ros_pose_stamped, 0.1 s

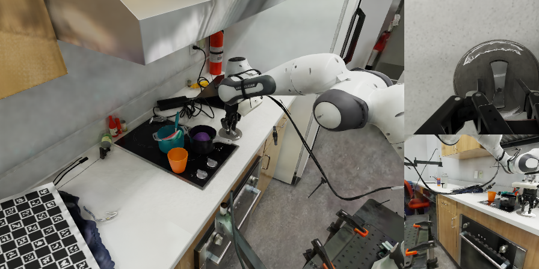R 765 -65 24, 0 -1 -100, -17 99 -1, 40. Camera 106 634 722, 62 -50 -61, -62 -78 1
pose: {position: {x: 0.7653, y: -0.0650, z: 0.0235}, orientation: {x: 0.083, y: -0.996, z: 0.006, w: 0.001}}
gripper: {position: 0.0401}

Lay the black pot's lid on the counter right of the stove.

gripper: {position: 0.0001}
